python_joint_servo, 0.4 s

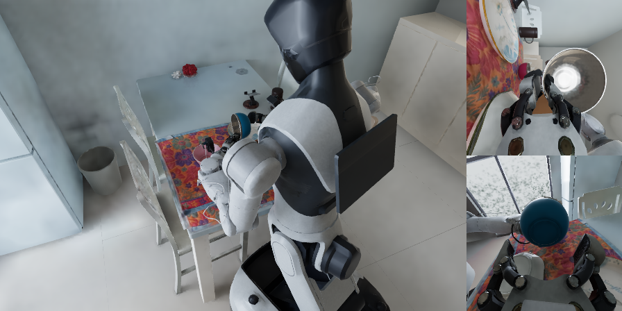R joints -55 -26 28 -89 -42 -42 -36, 402 -152 203, 37 92 12, 92 -34 -18, 119. L joints 74 -92 -71 -73 -6 -12 -51, 425 -89 146, 37 -93 5, 3 7 100, 4. Camera -378 630 1054, 55 -47 -69, -65 -76 0
right.servo_j([-0.957, -0.459, 0.480, -1.562, -0.732, -0.732, -0.636])
right.gripper.move(0.119)
left.servo_j([1.295, -1.602, -1.231, -1.267, -0.109, -0.201, -0.885])
left.gripper.move(0.004)

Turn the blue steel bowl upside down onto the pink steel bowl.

right.servo_j([-0.952, -0.522, 0.473, -1.553, -0.723, -0.690, -0.601])
right.gripper.move(0.120)
left.servo_j([1.296, -1.603, -1.231, -1.268, -0.109, -0.202, -0.884])
left.gripper.move(0.000)
